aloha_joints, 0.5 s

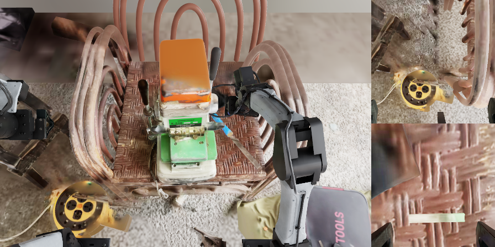R joints 11 125 94 -39 5 13, 487 -230 432, 35 -2 -94, -5 -100 0, 74. L joints 14 76 98 -83 6 11, 276 359 708, 49 1 -87, 2 -100 -1, 98. Camera -26 -34 1268, 48 1 -88, 1 -100 0
[0.237, 1.332, 1.710, -1.447, 0.100, 0.196, 1.00, 0.189, 2.180, 1.639, -0.684, 0.086, 0.228, 0.75]

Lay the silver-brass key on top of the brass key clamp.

[0.237, 1.332, 1.710, -1.447, 0.100, 0.196, 1.00, 0.182, 2.208, 1.617, -0.624, 0.079, 0.208, 0.75]
